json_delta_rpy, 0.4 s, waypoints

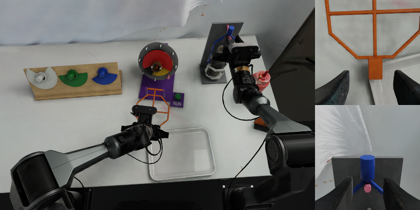R 518 -278 274, 100 2 -3, 2 -100 0, 34. L 248 32 95, 39 -6 -92, -17 -99 0, 49. Camera -5 -8 871, 42 0 -91, -2 -100 -1

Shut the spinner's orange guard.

{"right": {"position": {"x": -0.4, "y": 0.2, "z": 0.4}, "rotation": {"roll": 0.2, "pitch": 0.1, "yaw": -0.2}}, "left": {"position": {"x": -9.5, "y": 2.3, "z": -6.8}, "rotation": {"roll": -0.3, "pitch": 0.4, "yaw": -0.5}}}
